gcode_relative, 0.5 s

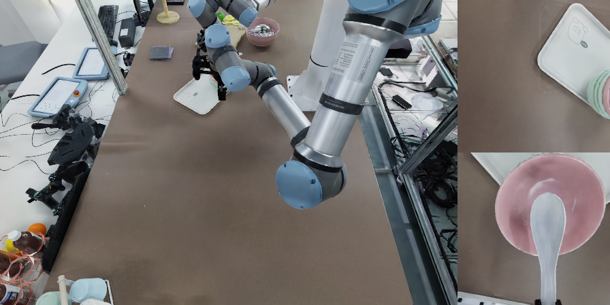R 400 -52 193, -47 -14 -87, 29 -96 0, 16. L 435 234 243, -1 -31 -95, -1 -95 31, 88. Camera 364 1066 1004, 4 -57 -82, -100 -4 -2

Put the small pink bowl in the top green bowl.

T1 G91 G1 X0.1 Y-1.6 Z-48.6 A0.2 B-0.5 C0.1 S36.5
T2 G91 G1 X0.2 Y-0.4 Z0.2
